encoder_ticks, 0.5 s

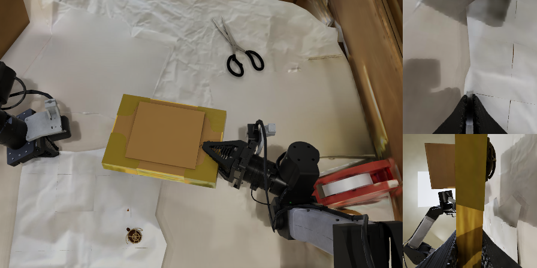R joints 0 88 21 52 -58 78, 322 -165 134, 51 85 -15, -8 -12 -99, 17. L joints -11 114 78 -48 32 65, 358 149 48, -2 -55 -84, -98 -16 13, 8. Camera 5 -12 857, 43 -18 -89, -8 -98 16
2049,3049,2292,2643,1386,2938,17,1926,3340,2937,1499,2418,2790,8

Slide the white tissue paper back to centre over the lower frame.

2049,3049,2292,2643,1386,2938,0,1920,3348,2928,1538,2414,2775,0
